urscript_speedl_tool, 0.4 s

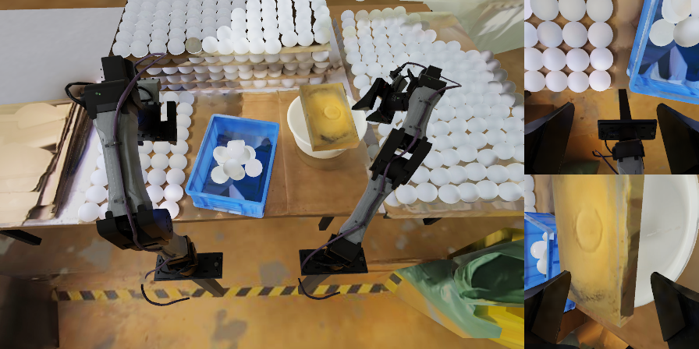R 355 712 653, -58 59 56, 74 67 6, 87. L -279 599 443, -1 89 46, 100 0 2, 87. Camera 911, 1 87 49, 100 -1 0

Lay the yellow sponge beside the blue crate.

speedl(in_tool([-0.013, 0.024, 0.095, 0.00, 0.00, 0.00]), a=5) # right
rq_move(0) # right
speedl(in_tool([0.000, 0.000, 0.000, 0.00, 0.00, 0.00]), a=5) # left
rq_move(0) # left
